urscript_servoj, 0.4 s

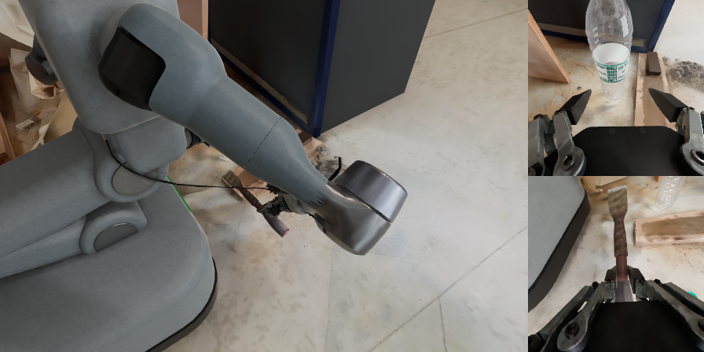R joints -17 37 -70 84 26 9 -43, 241 -112 123, -26 65 -72, 96 23 -13, 20. L joints 83 -55 24 -105 -35 -17 -69, 287 211 162, 79 30 -54, 36 -93 0, 99. Camera -120 -661 993, 38 56 -74, 83 -56 0
servoj([-0.3010, 0.6534, -1.2203, 1.4715, 0.4497, 0.1606, -0.7481]) # right
rq_move(205) # right
servoj([1.4429, -0.9552, 0.4268, -1.8329, -0.6139, -0.2938, -1.2129]) # left
rq_move(5) # left

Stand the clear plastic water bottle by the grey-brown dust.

servoj([-0.3194, 0.6204, -1.2099, 1.4881, 0.4893, 0.1730, -0.7264]) # right
rq_move(255) # right
servoj([1.4836, -0.9895, 0.3705, -1.8231, -0.5908, -0.3007, -1.2193]) # left
